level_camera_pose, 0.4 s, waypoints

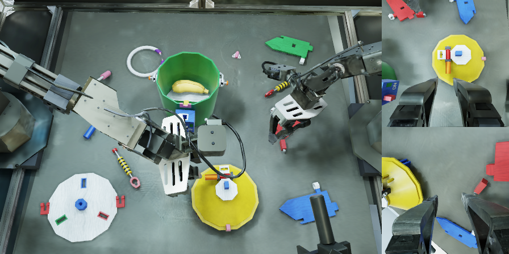R 193 762 345, -39 88 -25, 76 47 46, 32. L 8 711 253, 49 87 4, 6 1 -100, 25. Camera 836, -1 90 44, 100 1 0
R548690336461588475576547546032 L502678313549587504506501400025

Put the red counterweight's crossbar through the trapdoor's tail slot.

R552690345488591459596521519032 L470651321557582501501500400026
